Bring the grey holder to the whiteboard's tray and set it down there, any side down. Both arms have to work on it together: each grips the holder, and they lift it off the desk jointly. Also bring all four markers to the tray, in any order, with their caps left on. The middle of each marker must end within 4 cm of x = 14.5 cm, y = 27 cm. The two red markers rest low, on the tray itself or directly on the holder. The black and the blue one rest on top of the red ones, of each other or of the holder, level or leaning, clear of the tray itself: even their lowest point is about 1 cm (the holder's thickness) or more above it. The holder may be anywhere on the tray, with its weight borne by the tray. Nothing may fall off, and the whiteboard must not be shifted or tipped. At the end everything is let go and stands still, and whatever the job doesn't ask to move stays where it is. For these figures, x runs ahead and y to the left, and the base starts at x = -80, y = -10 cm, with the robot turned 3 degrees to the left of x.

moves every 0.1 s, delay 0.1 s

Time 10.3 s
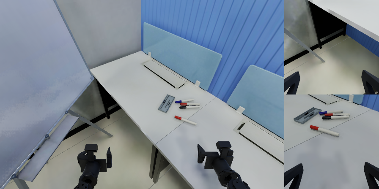C546 R573659318499537593600500501089e568647160 L447662315496540592600504503089e456647157 E500544

B520502490
B520502490
B520502490
B520502490
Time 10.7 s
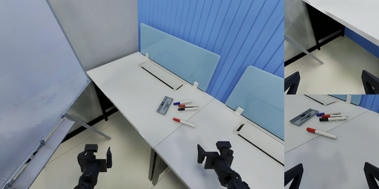C545 R578657324500537593600500500089e571645165 L452660322497540592600504502089e459645163 E500544

B520502490
B520503490
B520503490
B520503490
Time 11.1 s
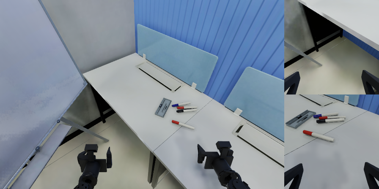C545 R577656325500537593600500500089e571644166 L451660323497540592600504502089e459644164 E500544

B520502490
B520502490
B520502490
B520502490
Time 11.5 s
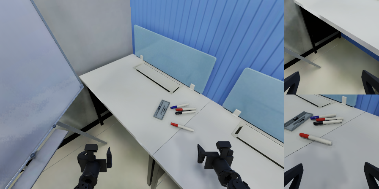C544 R576655322500537593600500500089e570644163 L450659320497540592600504502089e457643161 E500544

B521502490
B521502490
B521503490
B520503490
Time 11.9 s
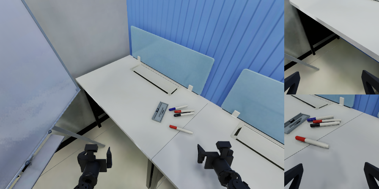C544 R574656323500537593600500500089e569644165 L448659321496540592600504502089e457643162 E500544

B520503490
B520502490
B520502490
B520502490
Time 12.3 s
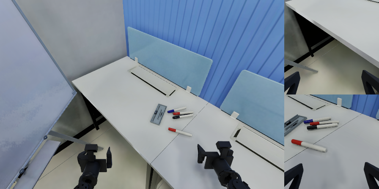C545 R578654323501537593600500499089e570642165 L452657323498540592600504501089e458641164 E500544

B520502490
B520503490
B520503490
B520503490
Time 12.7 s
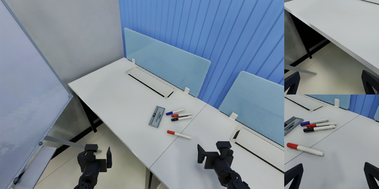C545 R576654324500537593600500500089e570642165 L450657322497540592600504502089e458642163 E500544

B521503490
B521502490
B521502490
B520502490
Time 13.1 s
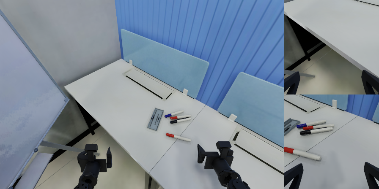C544 R576654328499537593600500501089e572643169 L450658324495540592600504503089e460642166 E500544

B520502490
B520503490
B520503490
B520503490
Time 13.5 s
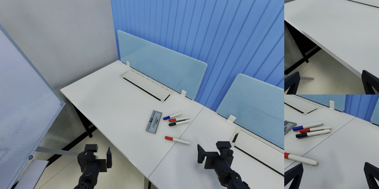C545 R578656327499537593600500501089e573644169 L452659324496540592600504503089e461644166 E500544

B520503490
B520502490
B516502493
B511501496
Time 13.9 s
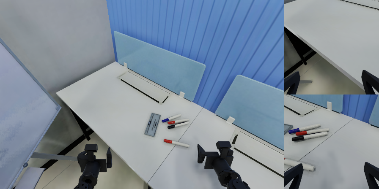C544 R573658324501537593600500499089e566646166 L447661324498540592600504501089e454646165 E500544

B506500498
hold
hold
hold
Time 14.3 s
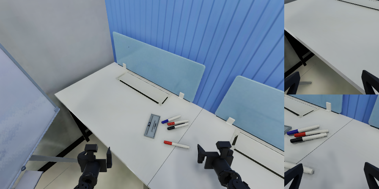C545 R577657323499537593600500501089e572645164 L451660320496540592600504503089e460645161 E502546

E611579
E611579
E578539
E520501
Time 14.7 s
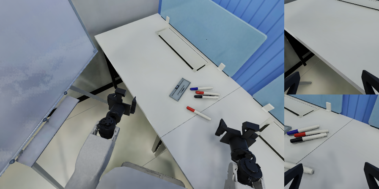C560 R600652302529537588595500468089e544640153 L480655340526540588595504470089e437639187 E519560

hold
hold
R505501504496500501500 L505500500498501500500
R509503508492500503500 L511500501497503500500
R513502516489500505500 L520501501495504501500
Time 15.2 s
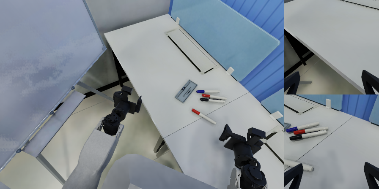C560 R603653295535542584592500462089e537641152 L486656341532541585593504463089e432640193 E522560

R515500523487500505500 L525500502494505501500
R509501530486500505500e527517547 L527500502494506501488
R504502534486501506500e532515549 L527500503495507501488
R497502537487501506500 L525501502495506502494
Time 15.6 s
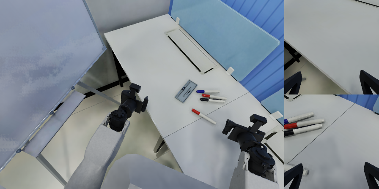C560 R606656303532560574592500460089e546646165 L496656341538548579590501456080e434642198 E522560

R495501537487500505500 L524502502495506502500
R492504536485500504500e636485530 L522501502497505501500
R488512538481501505500e627482545 L520502501497505501500
R481515543479501506500e610481561 L517502500497504502500
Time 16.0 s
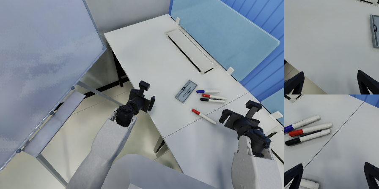C560 R604654312529565570591503459089e563648173 L504656342542553574587500450077e435644204 E522560

R482510547479502504500e585484572 L517502500497504502500
R482509547480502504500e553479572 L515501502498504502500
R478510547483501504500e525474569 L515501501498504501500
R482506536485501503500e509469554 L508499500
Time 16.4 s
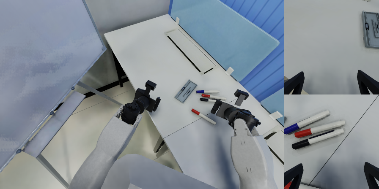C560 R599659322525576560591504458089e583645185 L511658342545556569584500446077e436646209 E522560

R481503536487502503500e493469549 L509496500499502501500
R481497535491502503500 L512496499499503502500
R479495534495501503500 L515497499498504502500
R484494520494501502500 L509493501
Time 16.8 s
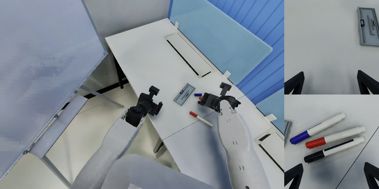C561 R596672335523585547590501456089e587645203 L520671338546559566582500443077e441646208 E522560

R484495519493501503500 L508493503500502500500
R482496523492502503500 L512496500499503501500
R480499528491502503500 L516498498497504502500
R475492536494501503500 L519496501498504502500
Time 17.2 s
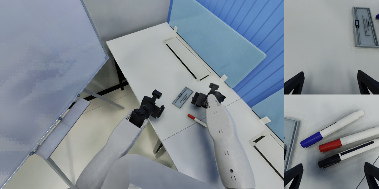C561 R585687342521590538588499453089e574646214 L520681339548561563580500439077e437647212 E522560

R475491537495501503500 L520494505499503501500
R480494536496501503500 L525497504498502501500
R481500534496500502500 L528502503497501502500
R484503534497500501500 L533505503496501502500
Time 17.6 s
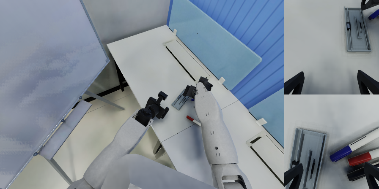C561 R586695355518593532587500451089e573645229 L536690340550563559576500435077e448652217 E522560

R486503533 L534505504497501502500e523500517
R491499524 L522502505
R494498519e506485520 L517501505499500501500
R495499517e509485518 L516503503498499502500
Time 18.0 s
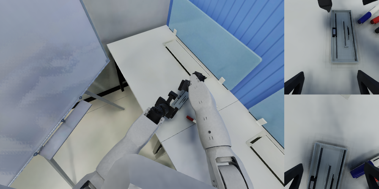C561 R581697364517594529587499452089e570640241 L548692340550566556575500434077e455653222 E522560

R498503515 L516505502497499502500
R502501513 L516501503
R501498511 L512499501
R498498509 L508500501499500501500e502497508
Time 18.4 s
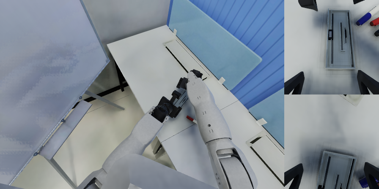C561 R580698370517594529587499451089e573637246 L553694341548568555576499435077e461653225 E522560

R495499508e506490509 L507501501e500497509
R495499508e508489510 L508502500
R499497509 L506500503
R506497509 L506501502499500501500
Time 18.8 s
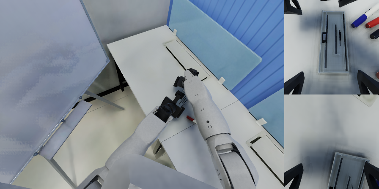C561 R576699373515594530588501452089e573635250 L556694341547569555576500435077e462653227 E522560

R504499506 L505501502
R501499503 L504499501
Re505494502 L503498500
Re505495502 L502500499
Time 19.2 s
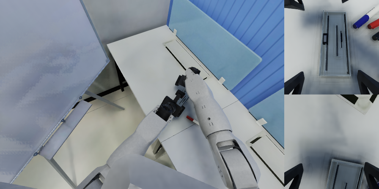C561 R578699375517594530587500451089e574633252 L557695342547570554576500435077e463653228 E522560

R501497501
R504497501
hold
hold
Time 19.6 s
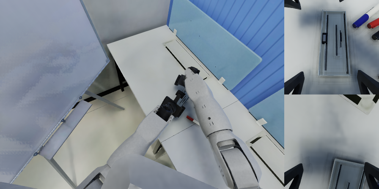C561 R578698375516594530587500452089e575633252 L557695342547570554576500435077e463653228 E522560

hold
hold
hold
L504505502
L508511504
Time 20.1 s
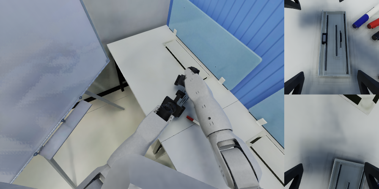C561 R577698375516594530588500452089e575633252 L557696342546570554576500435077e464653228 E522560

L510515506
L510515507500501500500
Re509496501 L508513507e501499514
Re511496502 L506511507e499499514
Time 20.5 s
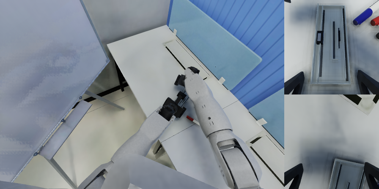C561 R577698375516594530588500452089e575633252 L561702343546571553575500434077e466653231 E522560

R504498500 L504506506
R505498500 L498503506
L498500503501500500460
R496500499 L498499502501500500460
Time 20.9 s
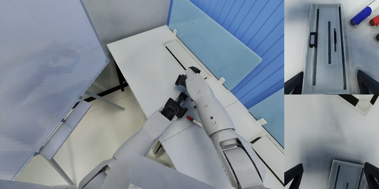C561 R578698375517594530587500451089e578632252 L564705344547571552575500433070e467653234 E522560

R497500500 L498499502501500500460
L498499502501500500460
L497499503500499500460
L498499502500499500460
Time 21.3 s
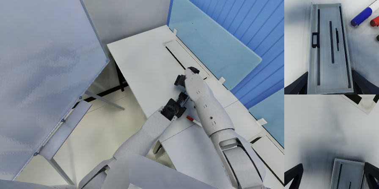C561 R577698375516594530588500452089e578632252 L564705344547571553575500433061e467653234 E522560

L496499504
L492499506
L490499507
Re509495502 L492499506
Re511495502 L494499505
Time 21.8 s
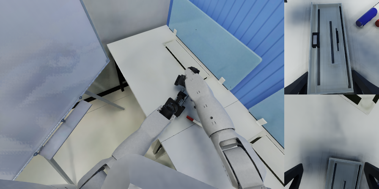C561 R577699375516594530588500452089e578632252 L561705346547570554575500434061e466653235 E522560

R504497501 L495500505500499500490e492499506
R505496501 L493500506e492499507
L490500508
R496501498 L493500505
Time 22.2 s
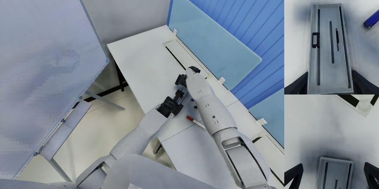C561 R578698375517594530587500451089e580631253 L559705349547570554576500435061e464653237 E522560

R498500499 L497499502
Re506496502
Re506496502
R502497501
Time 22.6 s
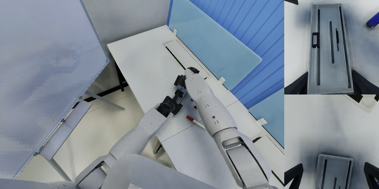C561 R577699375516594530588500452089e581631253 L559705349546570554576500435061e463653237 E522560

R502497501
hold
hold
hold
hold
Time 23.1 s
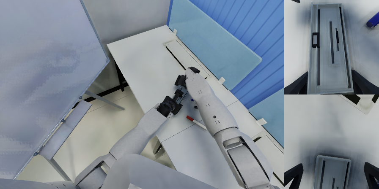C561 R578699375517594530587500452089e582631253 L559705349547570554576500435061e463653237 E522560

hold
R499503497
R498507493499500501500
R498511492
R498510495
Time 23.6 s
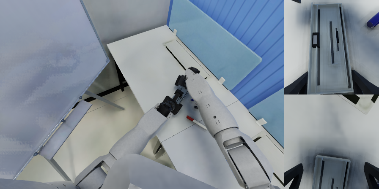C561 R578699375517594530587500451089e582631253 L559705349547570554576500435061e463653237 E522560

R499510496
R499508496
R499507497
R498507499e504496502
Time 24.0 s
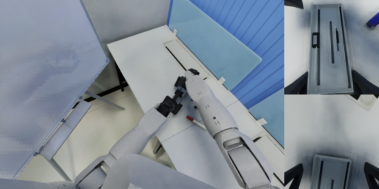C561 R578701374516594530587500451089e582631252 L559705349547570554576500435061e463653237 E522560

R499508499e505496503
R501505499
R503502500
R502499501500501500460
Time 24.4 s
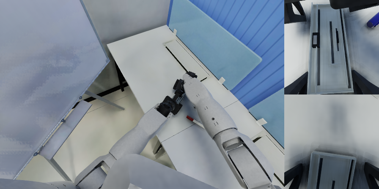C561 R576706372516595529588500452089e583631252 L558705349547570554576500435061e463653237 E522560

R500498501500500500460
R499499501500500500460
R500499500500500500460
R500498500500500500460
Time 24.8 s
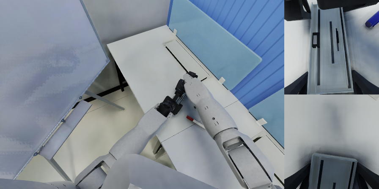C561 R577706372515594529587501451064e583631252 L559705349547570553575499434061e463653237 E522560

R501498500500500500460
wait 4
R499491501501498500490 L500491500501498500490
R497483502502497500490 L499484500502496501490
R491475502504495501490 L495476499503494502490
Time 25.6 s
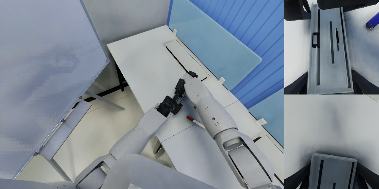C561 R576704373515594530588501453064e584631252 L558703349546570555576500435061e463653237 E522560

R488471501504493502490 L492473498504493502490
R482473502504492503490 L486476496504492503490
R478477502503492503490 L482480495503492503490
R472483502503492503490 L477486494502493503490e492499485
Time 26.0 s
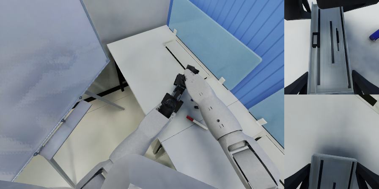C561 R570693375509592537592507462063e587631250 L555693350538567564583507444061e464653231 E522560

R469486502503493503490e507495503 L475489495502493503490e488499487
R468488502503493502490e507493505 L472490496502493503490
R468488503503492503490 L473489497502493502490
R470485504503492503490 L474487499502493502490
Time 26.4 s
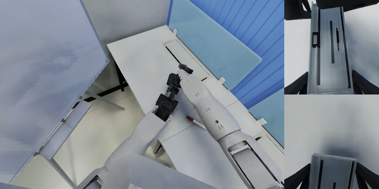C561 R556689375501591541595512471063e588631250 L544690349527567569588513453061e462653226 E522560

R469484504503492503490 L474487499502493502490
R468486503502492502490 L474488499502493502490
R467487503502492502490e502491510 L473489499502493503490e490498491
R472489503502494502490e506489510 L478491499502495503490e490498494
